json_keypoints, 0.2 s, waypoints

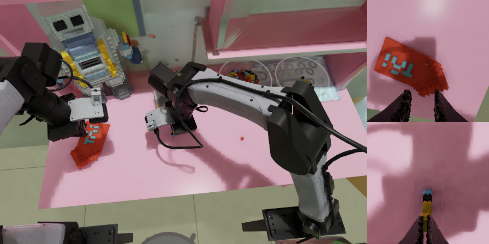R 293 16 44, -4 13 -99, 98 21 -1, 6. L 261 261 159, 2 -13 -99, -98 -19 1, 24. Camera 2 24 704, 43 -4 -90, -9 -100 0
{"right": {"points": [297.2, 0.1, 162.5, 280.1, 12.8, 43.7, 305.2, 18.3, 43.4]}, "left": {"points": [258.4, 277.0, 277.9, 239.4, 256.8, 159.1, 282.3, 265.2, 158.9]}}

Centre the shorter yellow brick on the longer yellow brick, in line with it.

{"right": {"points": [297.1, 0.2, 158.1, 282.5, 12.7, 39.1, 303.9, 17.2, 39.0]}, "left": {"points": [258.1, 275.3, 278.1, 238.9, 256.3, 159.0, 282.5, 265.2, 158.9]}}
